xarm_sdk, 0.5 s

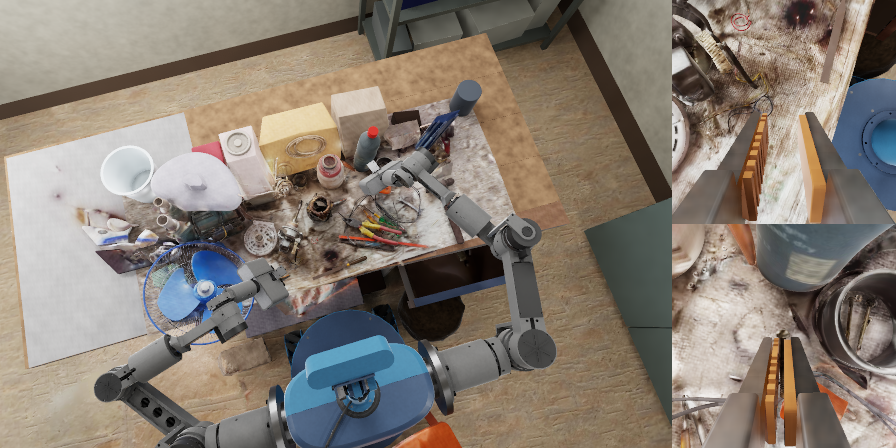R 597 -249 69, 39 9 -92, 29 -96 3, 2. L 359 116 119, 19 -50 -85, -94 -34 -1, 14. Camera 175 3 1348, 23 -7 -97, -28 -96 0
right.set_servo_cartesian([597.5, -248.8, 68.5, 177.9, -23.7, 17.8])
right.set_gripper_position(29)
left.set_servo_cartesian([358.7, 115.6, 118.5, -179.6, -31.9, -70.2])
left.set_gripper_position(175)

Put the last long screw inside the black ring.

right.set_servo_cartesian([626.3, -314.5, 69.3, 180.2, -27.9, 1.0])
right.set_gripper_position(0)
left.set_servo_cartesian([357.6, 113.2, 118.5, -179.9, -32.2, -69.9])
left.set_gripper_position(163)
